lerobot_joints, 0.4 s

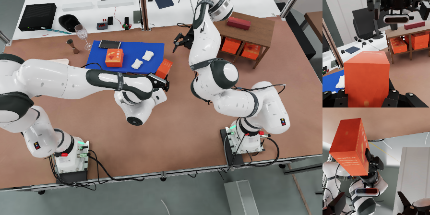R joints -89 -66 76 -116 100 21 27, 299 -158 407, -73 61 -31, -58 -79 -21, 88. L joints -64 3 -16 -132 103 127 -121, 271 -56 317, 86 -41 -31, -48 -85 -21, 50. Camera -320 -10 1136, 43 -3 -90, -10 -99 -2
{"right_j1.pos": -88.9, "right_j2.pos": -65.9, "right_j3.pos": 75.5, "right_j4.pos": -115.5, "right_j5.pos": 99.7, "right_j6.pos": 20.6, "right_j7.pos": 27.4, "right_grip.pos": 99, "left_j1.pos": -64.3, "left_j2.pos": 3.3, "left_j3.pos": -16.3, "left_j4.pos": -131.9, "left_j5.pos": 102.9, "left_j6.pos": 126.9, "left_j7.pos": -120.8, "left_grip.pos": 57}

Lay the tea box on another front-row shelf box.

{"right_j1.pos": -85.9, "right_j2.pos": -63.5, "right_j3.pos": 72.7, "right_j4.pos": -114.4, "right_j5.pos": 98.7, "right_j6.pos": 21.9, "right_j7.pos": 29.7, "right_grip.pos": 100, "left_j1.pos": -64.1, "left_j2.pos": 3.3, "left_j3.pos": -16.6, "left_j4.pos": -131.9, "left_j5.pos": 102.9, "left_j6.pos": 126.9, "left_j7.pos": -120.7, "left_grip.pos": 13}
